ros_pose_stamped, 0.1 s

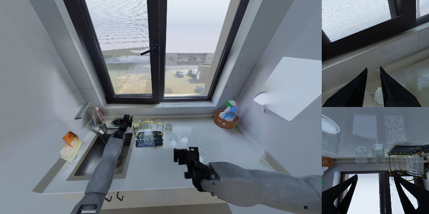R 446 -74 153, 81 9 -58, -8 100 3, 89. L 782 339 122, 99 -15 5, -13 -93 -34, 31. Base. Camera 152 60 674, 82 0 -58, 0 -100 0
right_pose: {position: {x: 0.4459, y: -0.0738, z: 0.1531}, orientation: {x: -0.031, y: 0.887, z: 0.032, w: 0.459}}
right_gripper: {position: 0.0889}
left_pose: {position: {x: 0.7818, y: 0.3389, z: 0.1224}, orientation: {x: -0.667, y: 0.169, z: -0.722, w: 0.069}}
left_gripper: {position: 0.0314}
base: {forward: 0.0000, left: 0.0000, turn_left: 0.000}

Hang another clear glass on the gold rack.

right_pose: {position: {x: 0.4460, y: -0.0740, z: 0.1530}, orientation: {x: -0.031, y: 0.888, z: 0.033, w: 0.458}}
right_gripper: {position: 0.0900}
left_pose: {position: {x: 0.7878, y: 0.3427, z: 0.1116}, orientation: {x: -0.690, y: 0.121, z: -0.711, w: 0.062}}
left_gripper: {position: 0.0721}
